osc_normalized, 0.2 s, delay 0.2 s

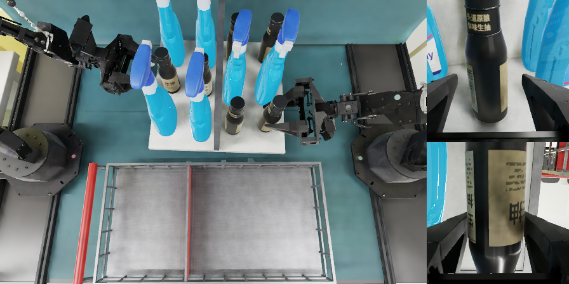R 85 -131 137, 0 95 -31, -100 -2 -4, 41. L 214 176 130, -20 -98 -1, -98 20 -3, 58. Camera -140 5 688, 28 1 -96, 0 -100 0

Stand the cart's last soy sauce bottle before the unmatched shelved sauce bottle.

[0.003, 0.001, 0.000, 0.000, 0.000, 0.000, 1.00, 0.000, 0.000, 0.000, 0.000, 0.000, 0.000, -0.81]
